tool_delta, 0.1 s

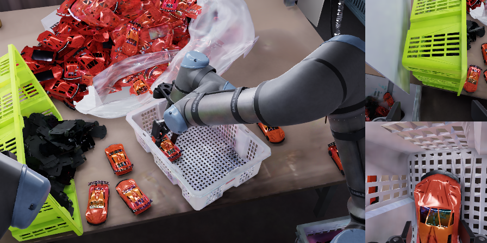R -56 1058 893, -31 93 -22, 76 38 53, 62. L -384 670 475, -21 87 44, 90 0 43, 87. Camera 1095, 0 73 68, 100 0 0

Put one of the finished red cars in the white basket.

R499493467500500500515
